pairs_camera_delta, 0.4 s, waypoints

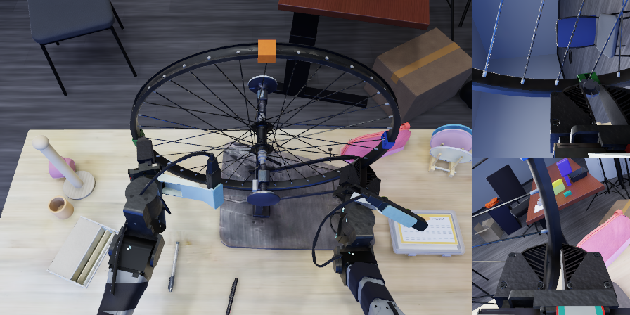R 316 12 966, 30 -85 44, 88 42 23, 18. L -200 -29 859, -18 -79 59, 2 60 80, 28. Camera 1117, -3 -48 -88

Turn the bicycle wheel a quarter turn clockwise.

R: position x=+3 y=+1 z=-2 rotation rx=-0.1 ry=+0.8 rz=+0.1 grip=-4 | L: position x=+2 y=+9 z=+7 rotation rx=-17.6 ry=+0.4 rz=+1.6 grip=-6
